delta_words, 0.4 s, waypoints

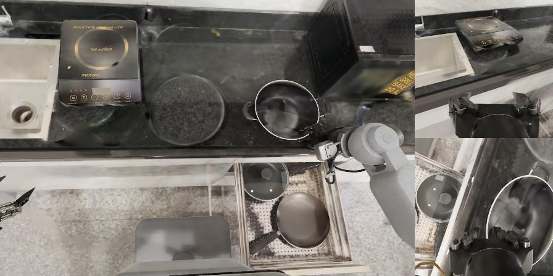R 382 800 298, -14 91 38, -37 -41 84, 27. L -445 753 121, 29 61 74, 94 -3 -34, 88. Camera 846, 8 94 33, 100 -9 0

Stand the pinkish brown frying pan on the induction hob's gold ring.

R right 3 up 17 near 8 tipaway 0 open 1
